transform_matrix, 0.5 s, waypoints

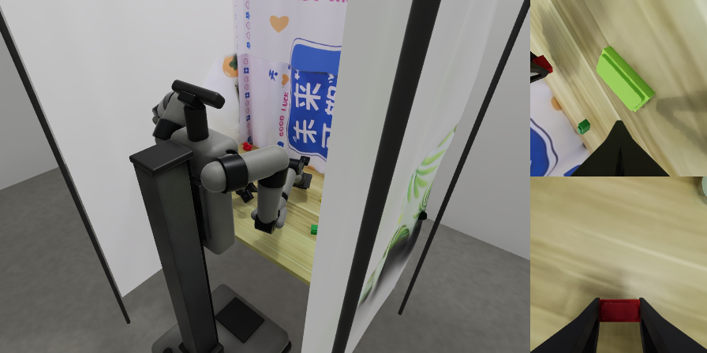R 523 -25 36, 59 20 -78, 31 -95 -1, 30. L 341 98 50, 64 -32 -70, -51 50 -70, 0. Camera -524 -661 912, 64 52 -56, 63 -77 0
right matrix: 0.742 0.312 0.593 0.523 0.239 -0.950 0.200 -0.025 0.626 -0.007 -0.780 0.036; gripper: 0.030
left matrix: -0.571 -0.510 0.643 0.341 -0.805 0.502 -0.316 0.098 -0.161 -0.698 -0.698 0.050; gripper: 0.000

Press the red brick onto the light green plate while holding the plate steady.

right matrix: 0.682 0.572 0.456 0.504 0.494 -0.820 0.291 -0.013 0.540 0.027 -0.841 0.069; gripper: 0.025
left matrix: -0.583 -0.503 0.638 0.346 -0.797 0.505 -0.330 0.089 -0.156 -0.701 -0.696 0.022
